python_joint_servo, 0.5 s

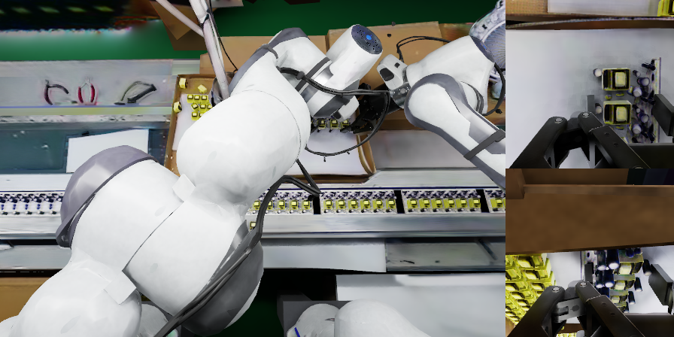R joints -85 78 76 -110 -50 116 -82, 563 -312 23, -1 53 -85, -100 -2 0, 58. L joints -45 46 7 -81 8 118 45, 561 -171 21, 0 25 -97, 100 1 0, 58. Camera 191 -54 762, 29 1 -96, 0 -100 -1
right.servo_j([-1.484, 1.361, 1.319, -1.918, -0.871, 2.017, -1.435])
right.gripper.move(0.058)
left.servo_j([-0.779, 0.809, 0.115, -1.410, 0.131, 2.066, 0.790])
left.gripper.move(0.058)

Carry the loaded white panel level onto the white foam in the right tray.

right.servo_j([-1.494, 1.354, 1.319, -1.926, -0.859, 2.023, -1.434])
right.gripper.move(0.074)
left.servo_j([-0.782, 0.808, 0.118, -1.405, 0.121, 2.050, 0.784])
left.gripper.move(0.074)
